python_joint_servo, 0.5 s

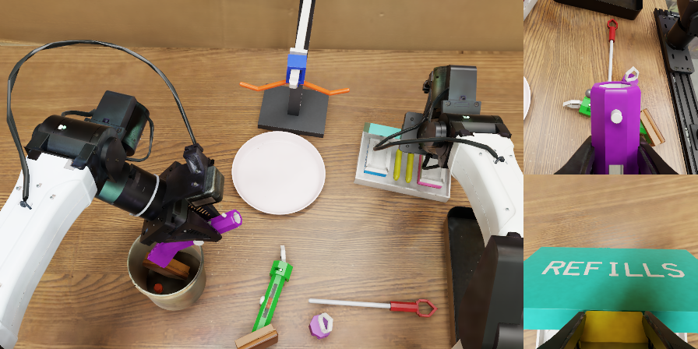R joints -4 103 78 -34 4 7, 454 -297 135, 53 -12 -84, -20 -98 1, 36. L joints -13 89 79 -77 52 69, 238 58 236, -15 -77 -62, -98 2 22, 24. Camera -2 -2 867, 46 -1 -89, 1 -100 1
right.servo_j([-0.071, 1.794, 1.353, -0.598, 0.074, 0.117])
right.gripper.move(0.036)
left.servo_j([-0.225, 1.552, 1.377, -1.348, 0.904, 1.209])
left.gripper.move(0.024)

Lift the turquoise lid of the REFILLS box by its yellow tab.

right.servo_j([-0.100, 2.120, 1.920, -0.932, 0.040, 0.099])
right.gripper.move(0.035)
left.gripper.move(0.000)
